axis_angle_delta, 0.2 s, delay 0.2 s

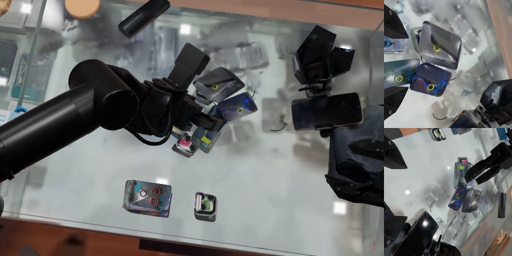R 432 -239 156, 35 57 -75, 85 -53 -1, 74. L 545 32 48, 33 -40 -86, -53 -83 18, 75. Camera 165 13 1061, 32 4 -95, 13 -99 0

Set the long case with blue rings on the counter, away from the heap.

right position: 0.0 0.0 0.0; gripper: 7.4
left position: 0.5 4.5 0.7; rotation: -0.15 0.96 -0.24 7.9
